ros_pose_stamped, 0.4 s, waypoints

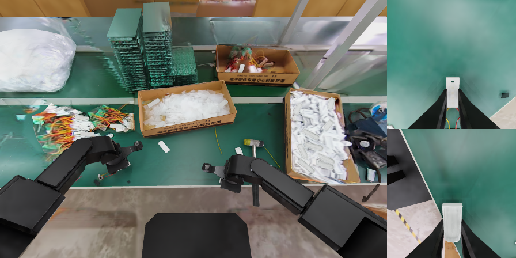R 374 -114 13, 0 0 -100, 96 -29 0, 21. L 439 301 12, 0 0 -100, -87 -49 0, 15. Base. Camera 219 23 682, 50 -1 -87, 0 -100 1
right_pose: {position: {x: 0.3737, y: -0.1140, z: 0.0129}, orientation: {x: 0.804, y: 0.594, z: -0.001, w: 0.000}}
right_gripper: {position: 0.0212}
left_pose: {position: {x: 0.4390, y: 0.3011, z: 0.0122}, orientation: {x: -0.863, y: 0.505, z: -0.002, w: 0.001}}
left_gripper: {position: 0.0147}
base: {forward: 0.0000, left: 0.0000, turn_left: 0.000}

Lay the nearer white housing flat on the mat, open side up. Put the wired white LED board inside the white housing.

right_pose: {position: {x: 0.3790, y: -0.1022, z: 0.0326}, orientation: {x: 0.813, y: 0.582, z: -0.017, w: 0.006}}
right_gripper: {position: 0.0153}
left_pose: {position: {x: 0.4334, y: 0.2850, z: 0.0303}, orientation: {x: -0.838, y: 0.546, z: 0.010, w: -0.004}}
left_gripper: {position: 0.0099}
